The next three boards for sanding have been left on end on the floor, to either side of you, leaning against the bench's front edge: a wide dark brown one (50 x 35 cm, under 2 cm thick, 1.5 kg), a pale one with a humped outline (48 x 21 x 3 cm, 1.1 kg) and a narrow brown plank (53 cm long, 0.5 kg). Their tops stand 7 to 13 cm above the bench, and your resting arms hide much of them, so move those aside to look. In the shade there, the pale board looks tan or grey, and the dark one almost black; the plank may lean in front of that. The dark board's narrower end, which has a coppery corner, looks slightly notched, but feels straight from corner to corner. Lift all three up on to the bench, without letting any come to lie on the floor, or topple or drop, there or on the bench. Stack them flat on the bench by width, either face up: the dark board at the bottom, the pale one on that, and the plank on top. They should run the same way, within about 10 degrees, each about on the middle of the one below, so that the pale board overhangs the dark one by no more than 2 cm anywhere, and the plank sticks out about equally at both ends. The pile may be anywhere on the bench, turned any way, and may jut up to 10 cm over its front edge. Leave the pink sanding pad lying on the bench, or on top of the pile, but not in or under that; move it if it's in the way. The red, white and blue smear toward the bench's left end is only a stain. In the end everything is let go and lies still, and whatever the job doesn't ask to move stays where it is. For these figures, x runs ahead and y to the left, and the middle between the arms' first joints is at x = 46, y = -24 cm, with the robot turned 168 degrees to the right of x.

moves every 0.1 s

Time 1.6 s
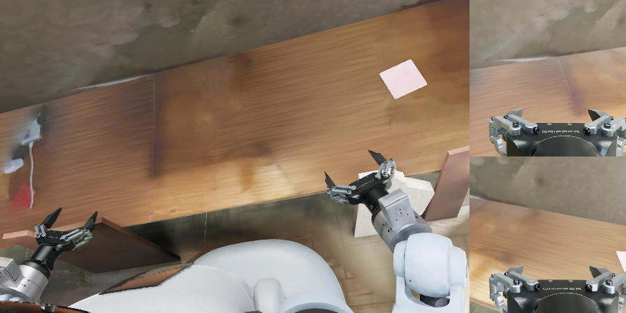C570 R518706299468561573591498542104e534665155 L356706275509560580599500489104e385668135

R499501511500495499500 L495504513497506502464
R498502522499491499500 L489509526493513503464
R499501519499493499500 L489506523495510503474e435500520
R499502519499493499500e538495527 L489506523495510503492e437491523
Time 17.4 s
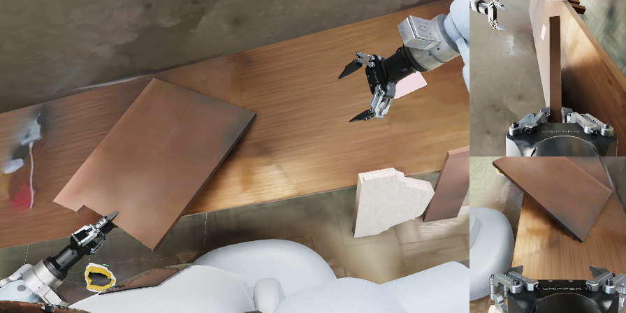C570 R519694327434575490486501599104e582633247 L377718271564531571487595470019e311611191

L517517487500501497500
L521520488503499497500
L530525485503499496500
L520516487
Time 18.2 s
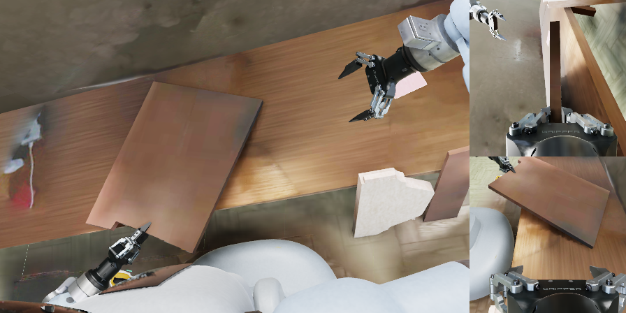C570 R519694327434575490486501599104e582633247 L394731265563520575494597478019e312634194

L522512491502500498500
L528515494503499499500
L538518493503500497500e513539494
L525511493e509523493
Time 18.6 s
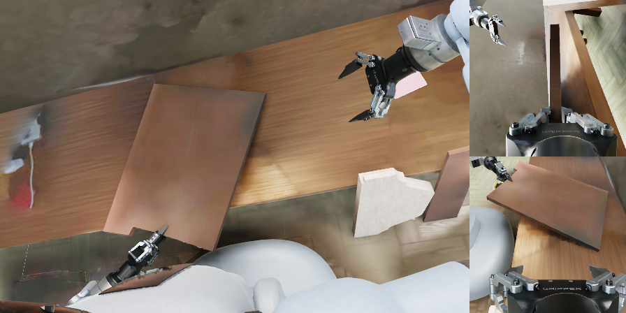C570 R519694327434575490486501599104e582633247 L404736264563515576497599483019e316646194

L522512495501500499500
L528514499502499500500
L538515500503499498500
L525509497
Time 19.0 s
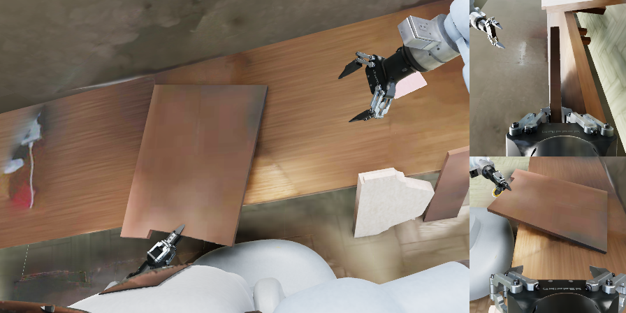C570 R519694327434575490486501599104e582633247 L414741265561511579499599486019e321658193

L524510498502500500500
L530513501503500500500
L539514503503500498500
L524510500
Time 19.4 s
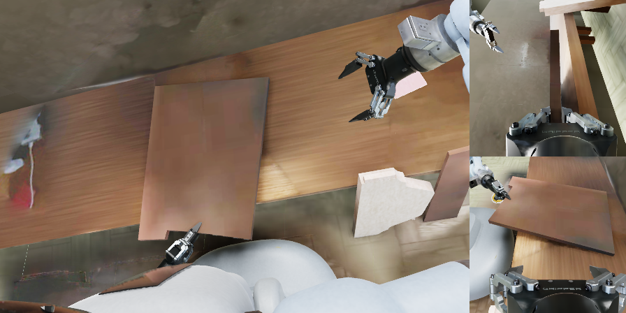C570 R519694327434575490486501599104e582633247 L425746267560507580500600491018e328668194

L523510502501500500500e516519495
L529513506502499501500e522525496
L534511509503499499500
L522509505
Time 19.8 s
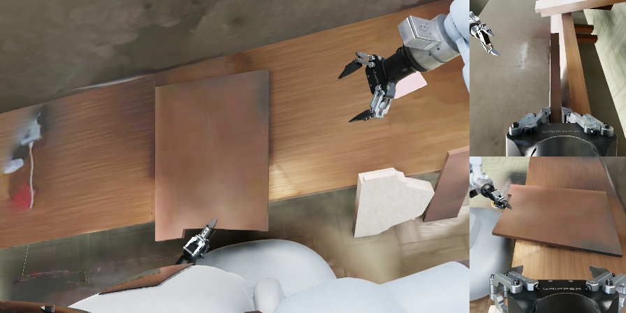C570 R519694327434575490486501599104e582633247 L434751270558505581501600493018e335677193

L517507505502500501500
L517506506
L518505507502500500500
L514505505e514511498
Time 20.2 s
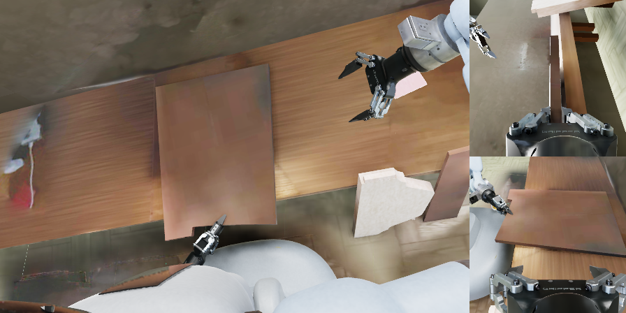C570 R519694327434575490486501599104e582633247 L440753273557503582500600496018e340682194

L512504504501500500500e512509496
L509503503
L509502502501500500500
L508502501
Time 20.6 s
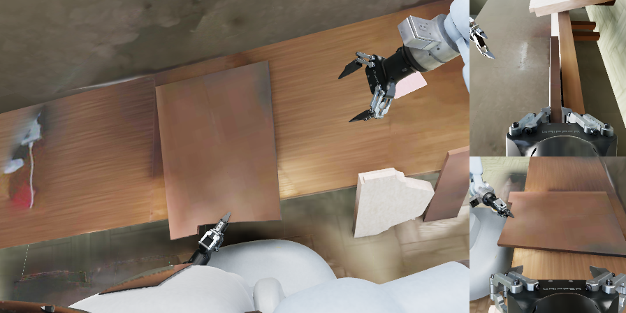C570 R519694327434575490486501599104e582633247 L442755275556503583500600497018e343685193

L508501501
L508501501
L508501502501500500500
L507500500
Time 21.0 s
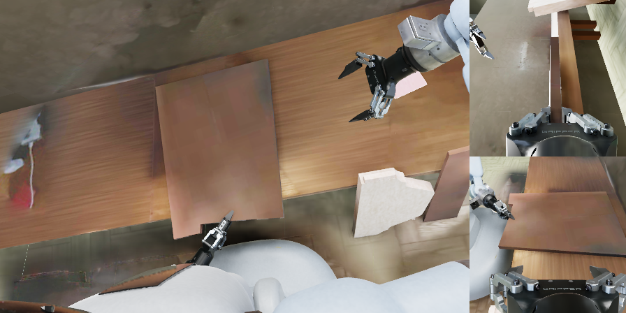C570 R519694327434575490486501599104e582633247 L444755276556502583500600497018e345686194

L505499499
L503499498
L503499498
L503499498
L503499498
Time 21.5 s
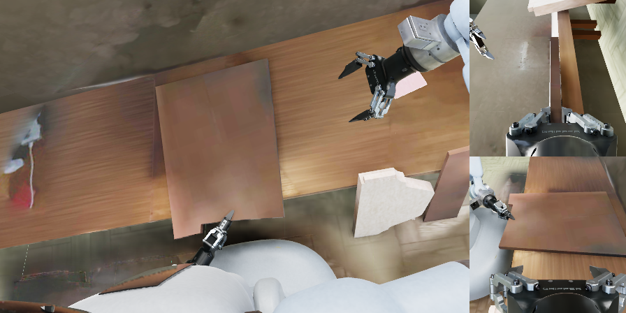C570 R519694327434575490486501599104e582633247 L445755276556502583500600498018e346687194

L503499498
L503500498
R508510492499499495476 L503499498500501500526
R515521484497498489476 L502500498500501500526
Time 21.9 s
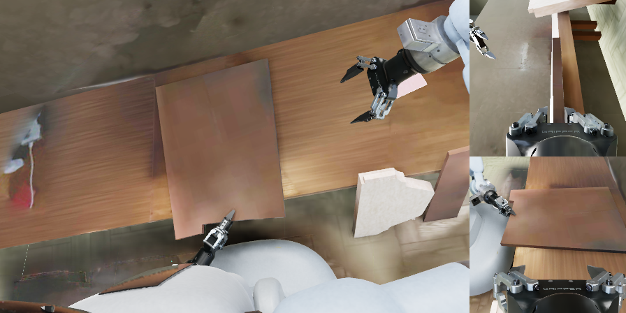C570 R522697325439578489486503599091e583632246 L445755276556501583500600499033e346687194

R517525479496498488483 L500500499500500500517
R516524478497498488495 L495504489
R518525479497499488500 L492505477
R516525478496498488500 L490505470
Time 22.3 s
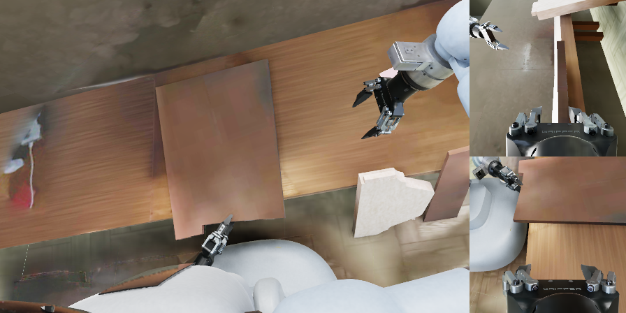C570 R529706317452586484485509598080e584630243 L445754272556500583501600499044e345686192

R510515487497499493500 L494505480
R509514487498499494500e502491499 L493504482e498495485
R516521482497499490500e502490498 L491503477e498493481
R518525479496498488500 L488505471
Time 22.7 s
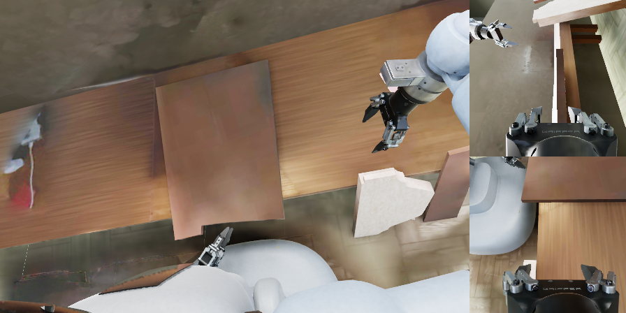C570 R536715310466592479485517597080e585627242 L442754262556500583501600499044e343683187

R517524480497498490500 L481495482496503500500
R518524480498499492500 L472487493494505500500
R520524479497499492500 L467480499495506500500
R511514486498499495500 L482488499497503500500
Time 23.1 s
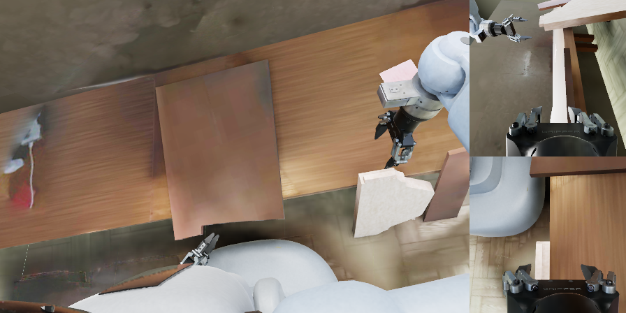C570 R543724302477594475486522597080e585626240 L432748259561504579502600493044e333672186

R511515488 L483491504495502500500
R517521486499500499500 L479489507492503500500
R521525481497501498500 L471487510492503501500
R516528485 L475489519490501499500
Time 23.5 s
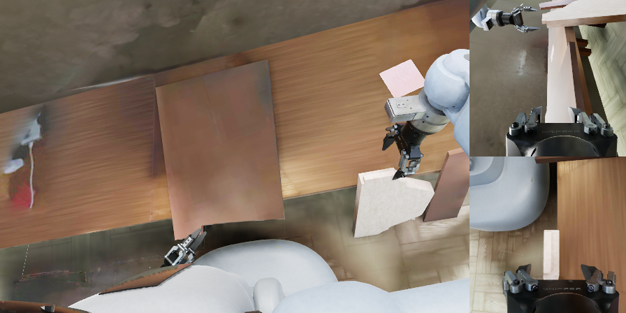C570 R549732297479594474486523596080e586624239 L424743262564512576503598482044e324662188

R512531487 L476492526488500499500e484473502
R509529487 L479493526490499500500e487477502
R505529489 L479494527490498500500
R503531491 L480496528488499500500
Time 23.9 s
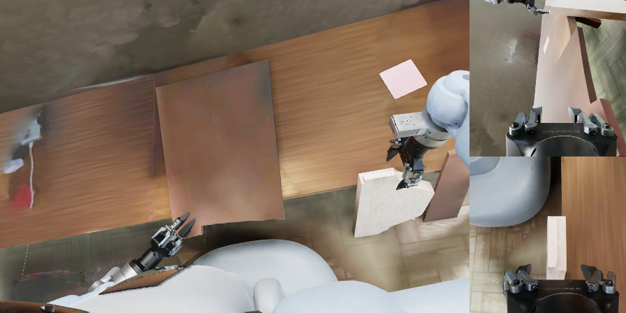C570 R552744293479594474487523596080e586626239 L417741273564525573504593465044e319653190

R502532491 L478495531489499500500
R502518494 L479495530489498500500
R501506497 L478496530488498500500
L479495530489498500500
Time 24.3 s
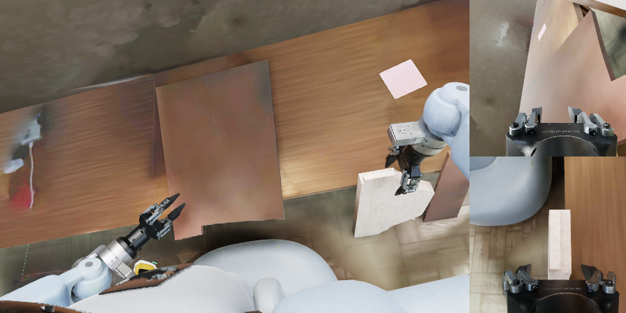C570 R552750291479594473487524596080e585629240 L410739285562537569507585448044e316646194

L478495531489498500500
L478495531488499500500
L477494531489499501500
L477494532489498500500e499497503
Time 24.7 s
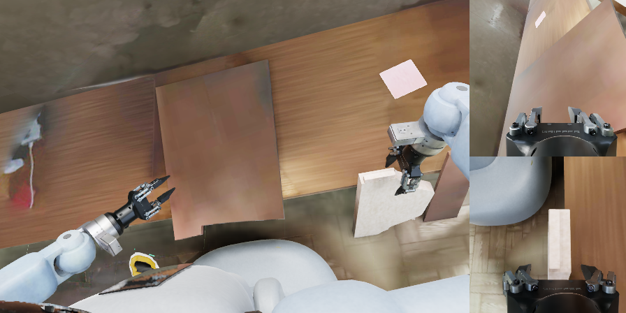C570 R552750291479594474487524596080e585629240 L403737296561549562508574434044e314642197

L476495531488498500500e500501504
L475495531490497500500
L473491528489498500500
L471489524487498500500
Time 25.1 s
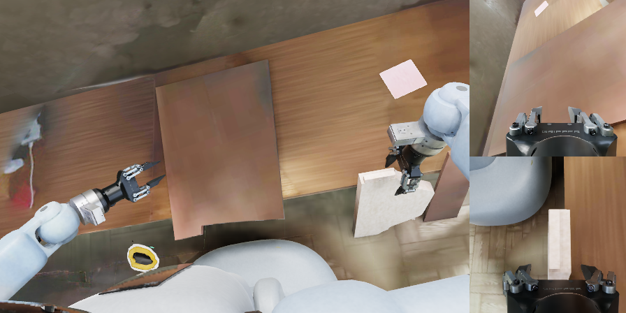C570 R552750291479594474487524596080e585629240 L395734306561559553511560421044e314642199

L473487522491498500500
L471485511491499500500
L468481502489499500500
L466478503490499500500
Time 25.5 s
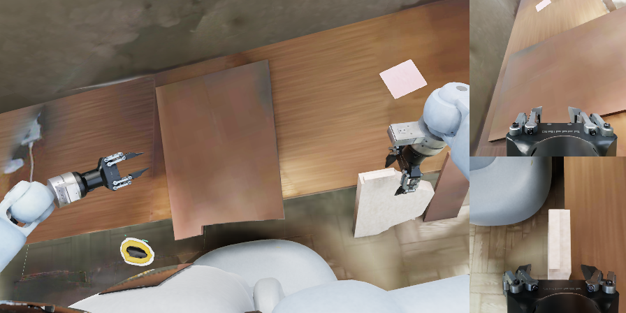C570 R552750291479594474487524596080e585629240 L386727309562565544512547413044e313638201

L468478500490499500500
L468478498490499500500
L466476498491499500500
L476485500495499500500
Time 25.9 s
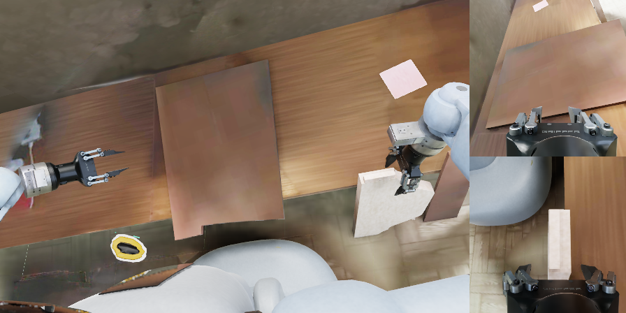C570 R552750291479594474487524596080e585629240 L377718308563569535512535407044e311633201

L475485500494498500500
L474481494490499499500
L466475498490499500500
L476484500494499500500
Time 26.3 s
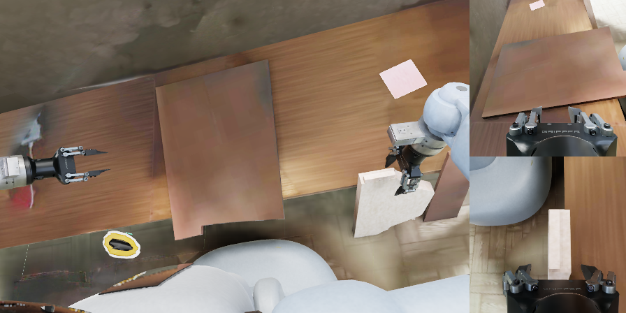C570 R552750291479594474487524596080e585629240 L367710306564573526512523404044e311631201

L477484501495498499500
L474480494491499498500
L469476498491498499500
L478483501494498500500e501506505
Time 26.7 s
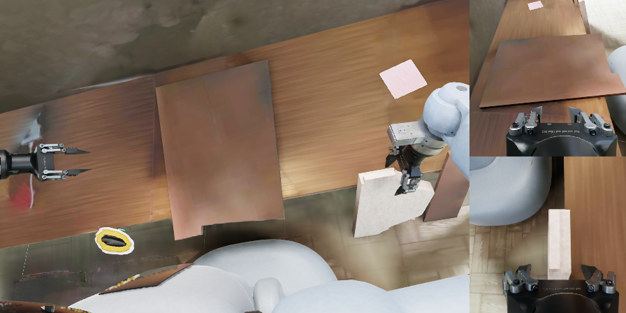C570 R552750291479594474487524596080e585629240 L359702304564574518513512402044e311631203

L483487500495499499500e501506505
L484488497495499499500
L483488499495498499500
L486490499496499499500
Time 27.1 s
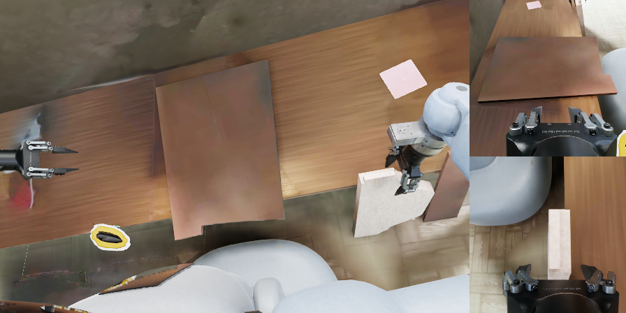C570 R552750291479594474487524596080e585629240 L354697303565575512513505401044e311633205

L489492500497499499500
L490493499497499500500
L491494499
Re500496503 L493495500498499500500e499493503
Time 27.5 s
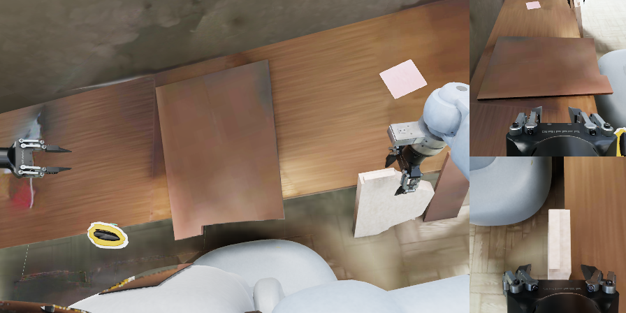C570 R552750291479594473487524596080e585629240 L351695303566575510513502401044e311633207

Re500496503 L493496499e499492504
R502498501 L491496498497499500500
L491496497
L494498499
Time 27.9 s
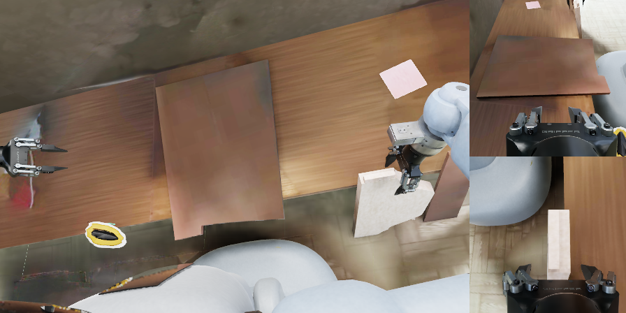C570 R552750291479594474487524596080e585628240 L349693303565575509514500401044e311632208

L496499498
L497500498
L497500499
L497500499
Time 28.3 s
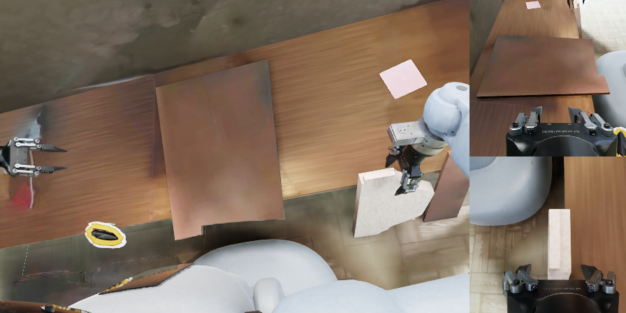C570 R552750291479594474487524596080e585628240 L349693303565575509514500401044e311632208

L497500498
L498500499
hold
hold
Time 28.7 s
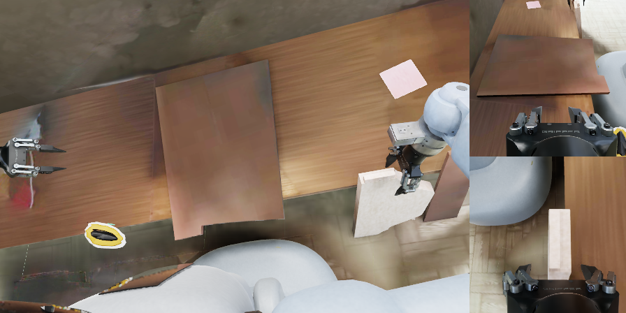C570 R552750291479594473487524596080e585628240 L348693303566575509514499401044e311632208

hold
hold
R500501500500500501460
R500501500500500501460
R501501500500500500460
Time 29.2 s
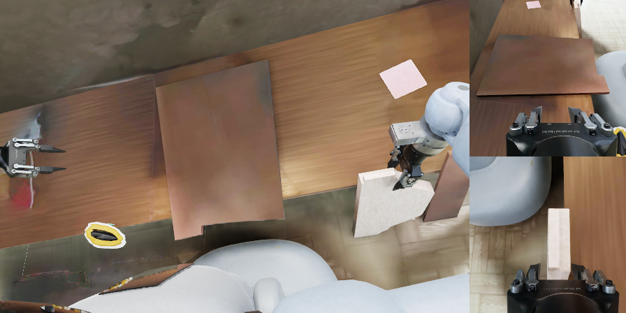C570 R552750291479594474486524596050e585628240 L348693303566575509514499401044e311632208

R500501499500500500460
R501488491502500501461
R502475482504500501470
R500460483505500501470
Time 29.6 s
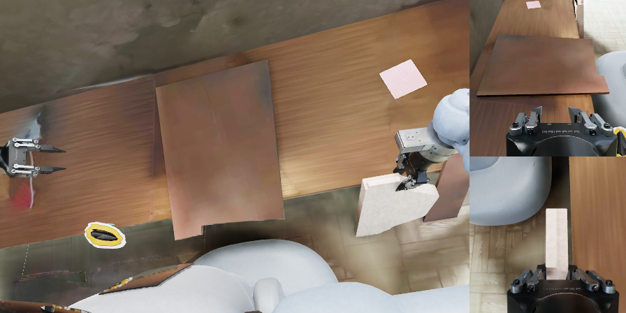C570 R554744287479595478487520597030e587619234 L348693303566575509514499401044e311632208

R494454486505499502470
R490447492506499503490
R489442498506499502490
R490439500506499502490
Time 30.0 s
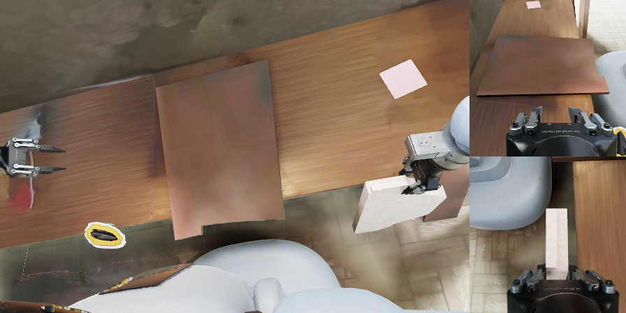C570 R552724283477596484487513598030e587602222 L348693303566575509514499401044e311632208

R490439498506499502490
R490439498506499501490e489457471
R491439499506499501490e486458472
R490440499505498501490
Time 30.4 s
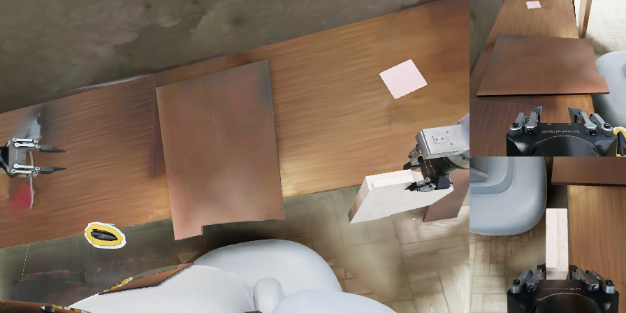C570 R549702282475597491487506599030e583587212 L348693303566575509514499401044e311632208

R490441498503498501490
R488441500503499501490
R488440503504500500490e483471480
R489440502504499500490e479466482
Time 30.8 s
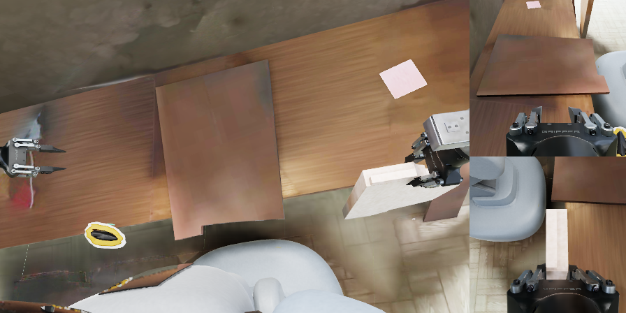C570 R544676280474596494487503599030e576577201 L348693303566575509514499401044e311632208

R490441501503499500490
R490443500503499500490
R489442503504499500490e476470486
R482447507505497500490e473466492
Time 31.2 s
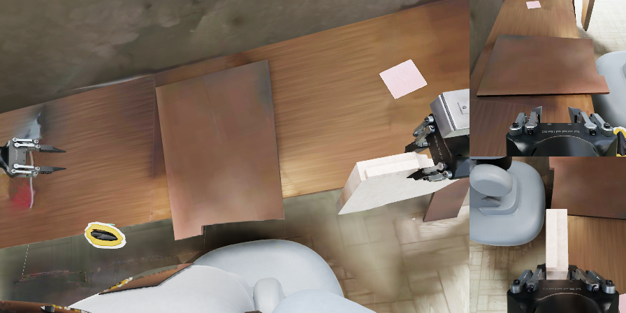C570 R538654279474596496485500599030e568567196 L348693303566575509514499401044e311632208

R475455508505494500490
R470469509505492501490
R468479512506491501490e485481505
R467484512506491501490e482477507
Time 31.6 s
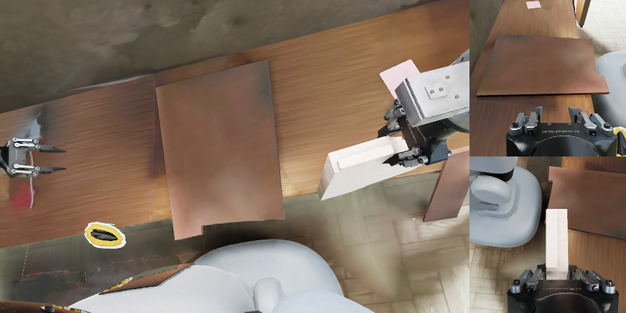C570 R528643283473596499476494597030e563560197 L348693303566575509514499401044e311632208

R479489506503494501490
R480491509503494501490
R473490514504492501490e489485513
R465487519506490503490e486482516
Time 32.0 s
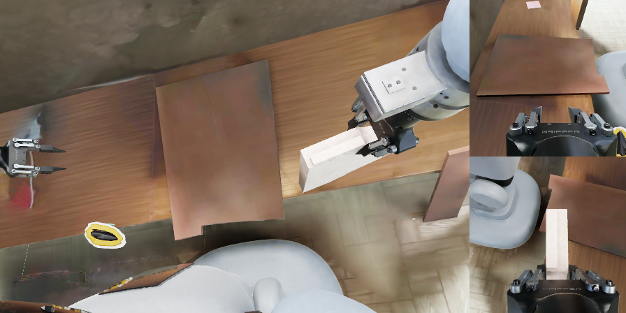C570 R517640287472596500464489593030e560554202 L348693303566575509514499401044e311632208

R479491512504494501490
R483494515503495501490
R476494523504492502490
R469492529505491503490e492489529
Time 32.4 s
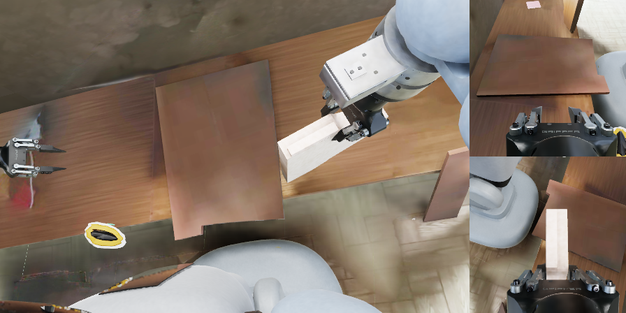C570 R508639293470595501455485588030e558551210 L348693303566575509514499401044e311632208

R479492520504494502490e489489517
R482494519504494502490
R477495524504493502490
R469493531505492504490
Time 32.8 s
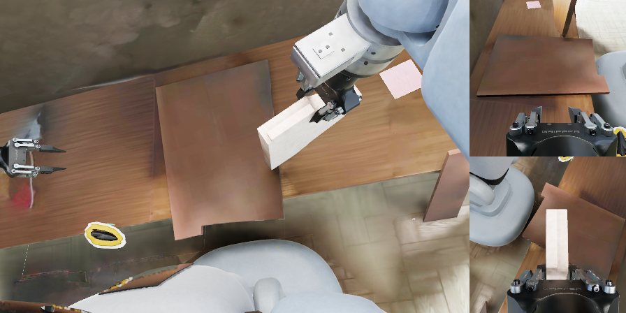C570 R501639300469595501448482584030e555548218 L348693303566575509514499401044e311632208

R478493522504494503490
R479494521503495502490
R475495525503493502490
R469494530505492504490
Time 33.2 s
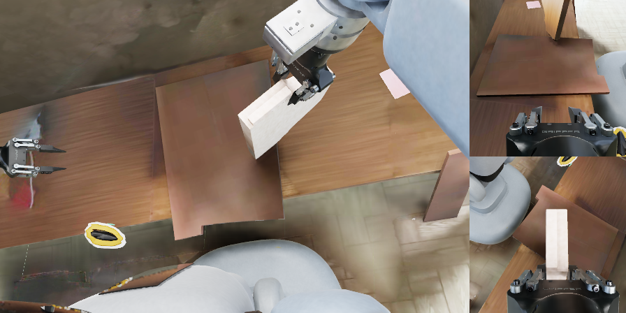C570 R492640310466594501440478577030e551546230 L348693303566575509514499401044e311632208

R478493522504495503490
R477495519503497502490
R471497521503496503490
R464496526505495505490
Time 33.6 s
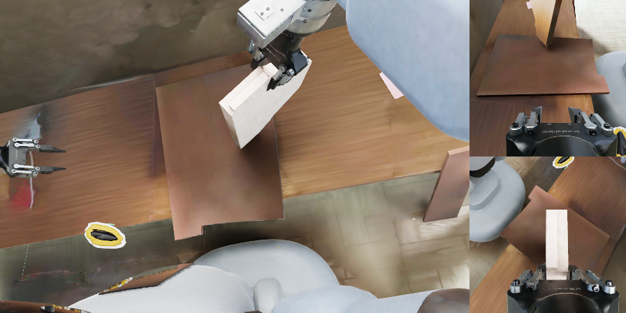C570 R483641317465593501436475573030e547545240 L348693303566575509514499401044e311632208

R475494520504497504490
R476495518503497503490
R471497520503497503490
R463496524504496504490e489504526
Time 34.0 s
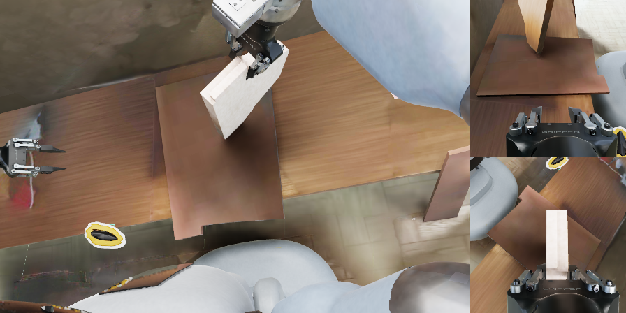C570 R473642324463593502434472569030e542545248 L348693303566575509514499401044e311632208

R473494519504497504490e496505518
R474496518504498504490
R469498521504497504490
R465497522504496505490
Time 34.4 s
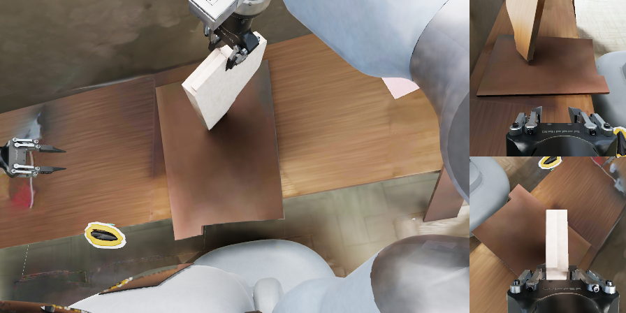C570 R463645331460592503432468566030e539546256 L348693303566575509514499401044e311632208

R477502514506497508490
R488509507509497510490e522513501
R502514493508498510490e537517490
R510516483506499510490
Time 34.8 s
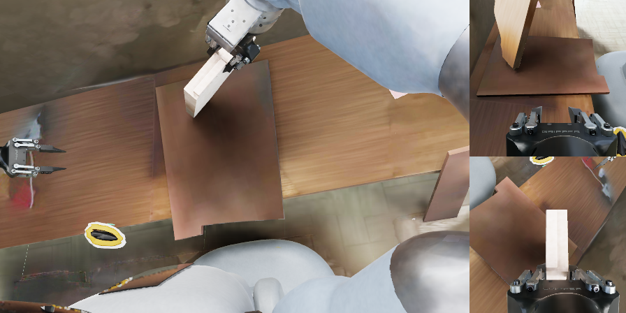C570 R463652332451587511433455559030e547552256 L348693303566575509514499401044e311632208

R513513481506500510490
R512511483507500510490
R512511483507500510490
R513512483507500510490
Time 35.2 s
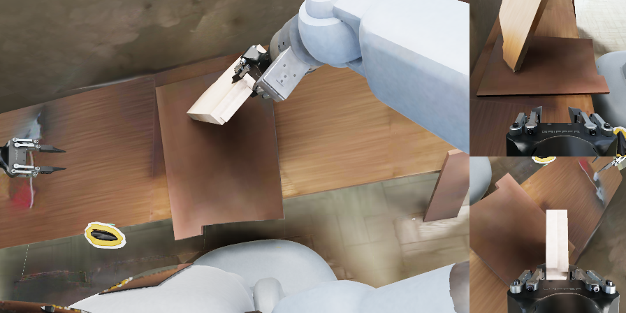C570 R471662324443580518438444555030e563562247 L348693303566575509514499401044e311632208

R506505489505500508490
R504505491505500508490e530532482
R509509490507500509490
R513514486506501510490
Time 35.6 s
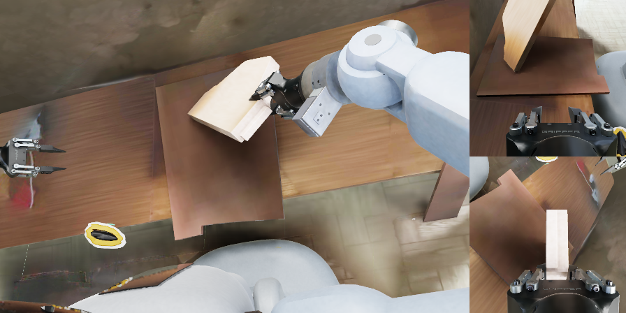C570 R478670318437574524443435551030e576575237 L348693303566575509514499401044e311632208

R504505490505500508490
R504507491505499508490
R509513489506499509490
R511517487506501510490
